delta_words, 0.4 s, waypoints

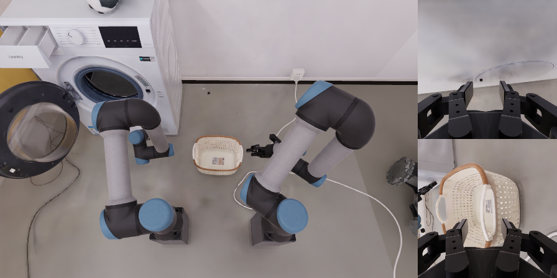R 230 1172 557, -74 63 23, 63 77 -8, 47. L -390 1277 758, 8 81 58, 99 -1 -12, 39. Camera 1373, -1 87 48, 100 1 0

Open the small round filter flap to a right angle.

R right 0 tipaway 0 close 1 L right 13 up 1 tipaway 0 close 1
